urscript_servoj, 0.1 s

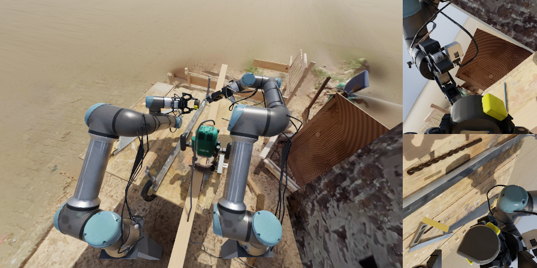R joints 78 -39 47 -57 -33 -82, 758 -105 212, -17 90 -41, -64 21 74, 87. L joints 72 -36 78 -197 -147 -100, 747 -28 193, 22 -95 -23, -55 8 -83, 61. Camera -127 -39 923, 64 -2 -77, -1 -100 2
servoj([1.3574, -0.6792, 0.8270, -1.0004, -0.5763, -1.4298]) # right
rq_move(2) # right
servoj([1.2617, -0.6239, 1.3535, -3.4410, -2.5573, -1.7451]) # left
rq_move(77) # left

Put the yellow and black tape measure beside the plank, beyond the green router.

servoj([1.3619, -0.6782, 0.8244, -0.9962, -0.5714, -1.4294]) # right
rq_move(1) # right
servoj([1.2583, -0.6125, 1.3394, -3.4464, -2.5644, -1.7571]) # left
rq_move(194) # left
